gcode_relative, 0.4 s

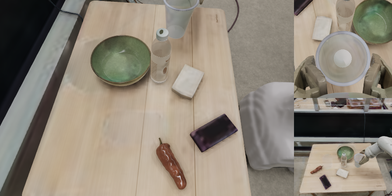R 551 -176 202, 14 48 -87, 96 -28 0, 103. Camera 614 338 554, 3 -46 -89, -100 -7 0

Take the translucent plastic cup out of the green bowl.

G91 G1 X-47.7 Y-24.9 Z-16.0 A0.0 B0.0 C0.0 S99.9
